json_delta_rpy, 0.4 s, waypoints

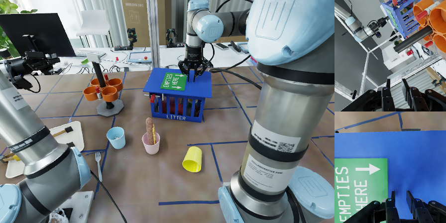R 547 -175 209, 0 0 -100, -25 -97 0, 26. L 586 434 327, 37 -93 3, 52 18 -84, 22. Camera -144 -25 651, 73 -3 -68, -6 -100 -2

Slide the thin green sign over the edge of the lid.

{"right": {"position": {"x": -1.0, "y": -0.7, "z": -3.5}, "rotation": {"roll": -0.3, "pitch": 0.3, "yaw": 0.6}}, "left": {"position": {"x": -0.2, "y": 0.0, "z": 0.2}, "rotation": {"roll": -0.1, "pitch": -0.2, "yaw": 0.2}}}
